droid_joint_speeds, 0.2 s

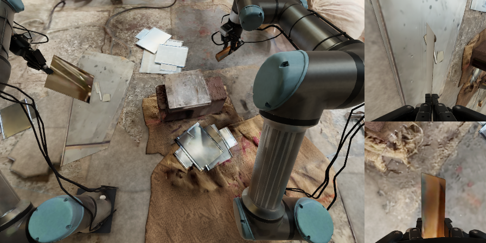R joints 90 -47 64 -107 -90 52, 762 -229 112, 0 0 -100, 78 63 0, 34. L joints 111 -37 42 -50 -113 220, 578 627 160, -46 -60 -65, 3 -74 67, 4. Camera 80 2 776, 38 1 -93, 1 -100 -1

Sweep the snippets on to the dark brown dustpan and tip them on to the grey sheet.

[0.00, 0.00, 0.00, 0.00, 0.00, 0.00, 1.00, 0.00, 0.01, -0.02, 0.01, 0.00, 0.00, 1.00]
